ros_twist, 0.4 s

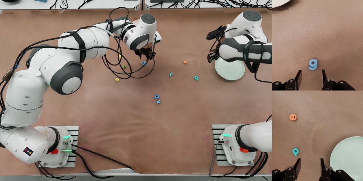R 442 -406 155, 1 1 -100, 41 -91 0, 44. L 506 3 70, -1 1 -100, -38 -93 -1, 44. Camera -36 52 1027, 32 1 -95, -1 -100 -1

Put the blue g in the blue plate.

right_twist: {linear: {x: 0.000, y: 0.000, z: 0.000}, angular: {x: 0.00, y: 0.00, z: 0.00}}
right_gripper: {position: 0.044}
left_twist: {linear: {x: 0.001, y: -0.001, z: 0.000}, angular: {x: 0.00, y: 0.00, z: 0.00}}
left_gripper: {position: 0.044}
